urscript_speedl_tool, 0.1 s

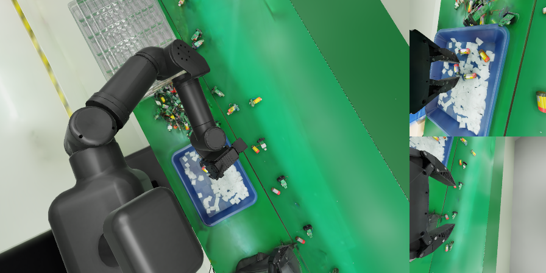R 310 814 -328, 64 59 50, 61 0 -79, 108. L 11 1018 -57, -21 96 -18, 64 0 -77, 45. Camera 1047, 0 100 8, 100 0 0

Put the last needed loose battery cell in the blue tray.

speedl(in_tool([0.000, 0.000, 0.000, 0.00, 0.00, 0.00]), a=5) # right
rq_move(0) # right
speedl(in_tool([0.006, -0.013, -0.117, 0.00, 0.00, 0.00]), a=5) # left
rq_move(126) # left
